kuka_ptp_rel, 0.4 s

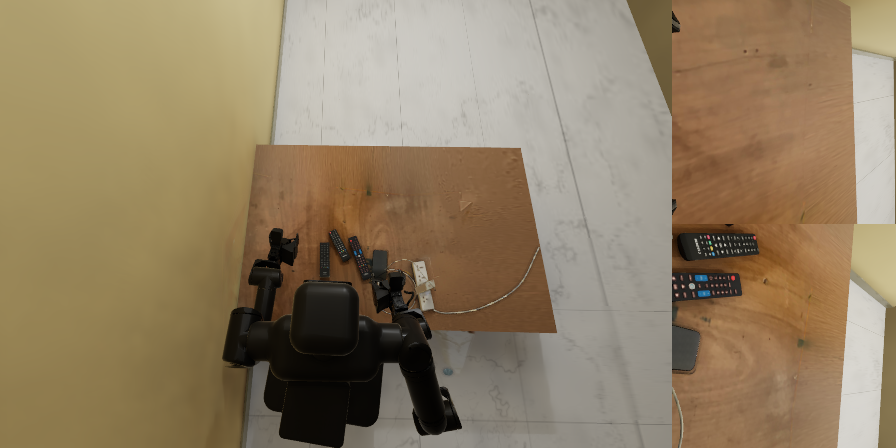R joints 60 -18 -2 -141 -14 26 -5, 261 -234 234, 80 11 -58, 14 -99 1, 105. L joints 16 9 -3 -100 5 31 -4, 459 226 125, 81 -10 -58, -13 -99 0, 105. Camera 66 -30 1509, 30 1 -95, 2 -100 -1

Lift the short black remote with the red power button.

R: PTP_REL {A1 -10.77, A2 -1.04, A3 5.71, A4 0.04, A5 0.36, A6 15.41, A7 -2.09}
R: GRIP(98.3)
